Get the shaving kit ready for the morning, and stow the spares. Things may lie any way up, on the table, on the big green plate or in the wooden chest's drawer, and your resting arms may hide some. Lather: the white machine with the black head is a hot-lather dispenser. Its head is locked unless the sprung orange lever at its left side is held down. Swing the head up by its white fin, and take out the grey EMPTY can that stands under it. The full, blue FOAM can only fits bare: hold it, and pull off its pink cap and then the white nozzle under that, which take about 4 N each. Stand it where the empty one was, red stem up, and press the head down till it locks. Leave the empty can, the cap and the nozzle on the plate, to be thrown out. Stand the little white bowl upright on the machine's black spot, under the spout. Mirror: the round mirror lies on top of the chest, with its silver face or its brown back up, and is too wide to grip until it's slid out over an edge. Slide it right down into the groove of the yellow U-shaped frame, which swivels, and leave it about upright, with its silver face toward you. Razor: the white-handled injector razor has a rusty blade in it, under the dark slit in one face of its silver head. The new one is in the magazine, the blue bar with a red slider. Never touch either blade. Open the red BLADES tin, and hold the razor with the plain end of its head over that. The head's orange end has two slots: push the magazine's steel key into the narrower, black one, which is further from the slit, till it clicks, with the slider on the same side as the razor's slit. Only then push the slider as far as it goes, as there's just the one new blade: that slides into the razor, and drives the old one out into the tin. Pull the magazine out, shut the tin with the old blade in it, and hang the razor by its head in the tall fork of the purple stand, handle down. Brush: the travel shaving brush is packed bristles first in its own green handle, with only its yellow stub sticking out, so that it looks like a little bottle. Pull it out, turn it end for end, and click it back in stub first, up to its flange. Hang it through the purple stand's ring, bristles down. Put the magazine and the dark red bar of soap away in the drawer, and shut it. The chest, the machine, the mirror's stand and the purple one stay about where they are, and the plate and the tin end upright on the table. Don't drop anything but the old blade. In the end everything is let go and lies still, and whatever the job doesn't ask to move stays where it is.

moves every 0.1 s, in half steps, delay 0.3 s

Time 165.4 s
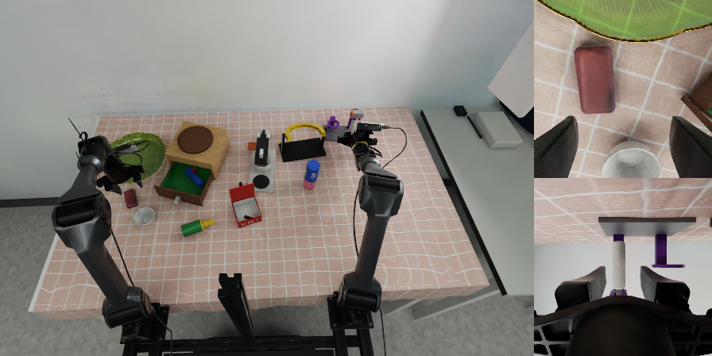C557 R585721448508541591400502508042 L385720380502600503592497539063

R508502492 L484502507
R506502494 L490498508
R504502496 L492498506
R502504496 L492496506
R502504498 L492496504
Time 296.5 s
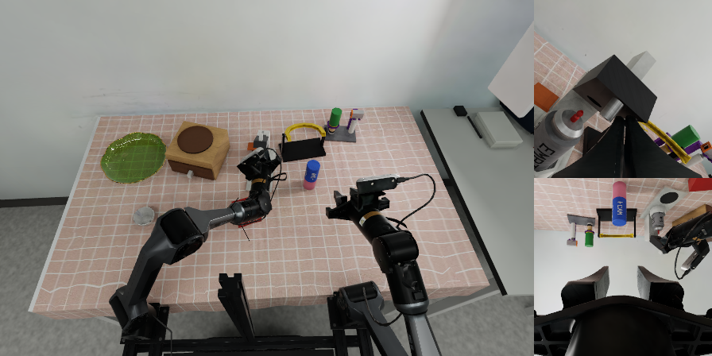C557 R547662343485554583402502481034 L500695403509511599570429501000

R496506498 L494446548520496497500
R496506498 L492456542516498497500
R498506498 L492464536514498499500
R498506500 L491474526510498498500
R498506500 L491482518506498498500
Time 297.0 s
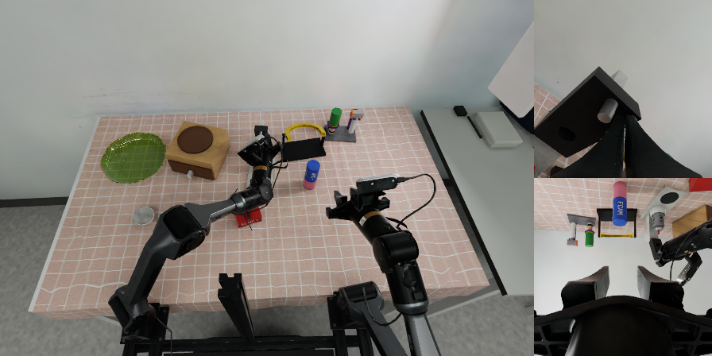C557 R547662343485554583402502481034 L501684412509498600568428492000

R498506498 L489486512
R498506498 L490488508
R498506498 L490490506
R498506500 L490490504
R498506500 L488492489
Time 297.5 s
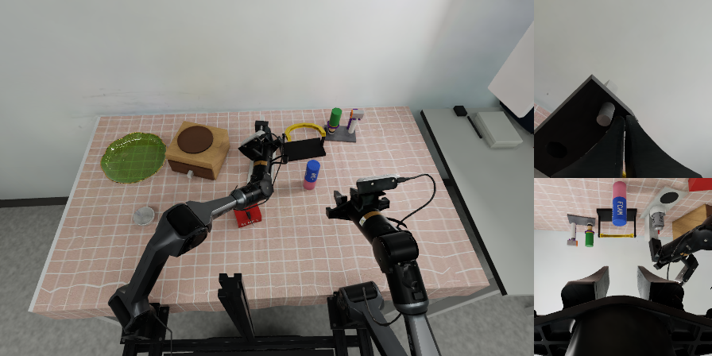C557 R547662343485554583402502481034 L502682415509493599569428489000

R498506500 L487496477
R498506500 L486498459
R500504500 L487498447
R500504500 L488494451
R498504498 L490492461
R496504498 L491488478
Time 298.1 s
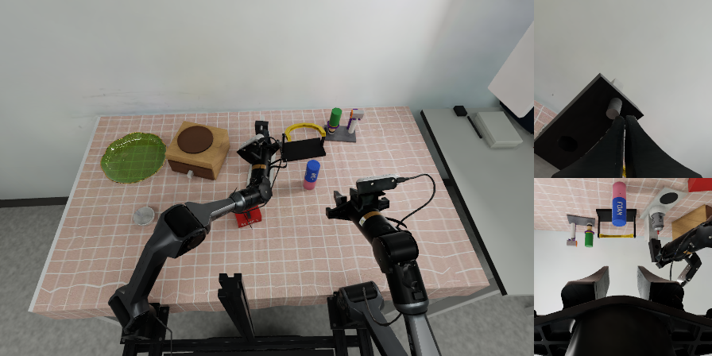C557 R547663343485554583402502481034 L500683411508493599570429489000

R498504498 L492488490
R498504500 L494488496
R498504500 L494490496
R498504500 L494490496
R498504498 L494490496
